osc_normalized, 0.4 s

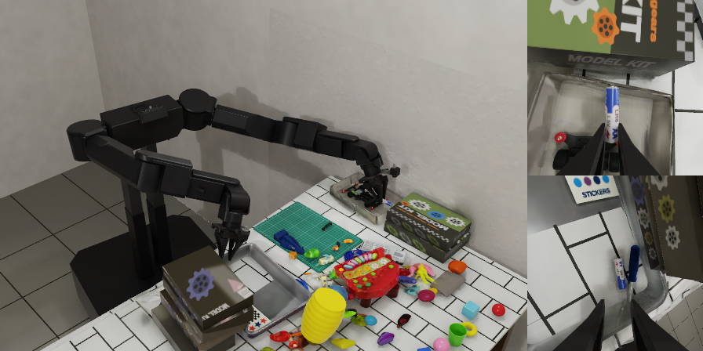R 690 -18 83, 29 -42 -86, -25 -90 36, 25. L 717 589 60, 52 4 -85, 22 -97 9, 12. Base. Camera 1783 -621 1225, -68 46 -56, 56 83 0

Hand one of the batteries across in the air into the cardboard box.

[0.028, -0.039, -0.091, -0.009, 0.005, -0.003, 0.47, 0.016, 0.016, -0.042, 0.059, -0.001, 0.007, 0.89, 0.000, 0.000, 0.000]
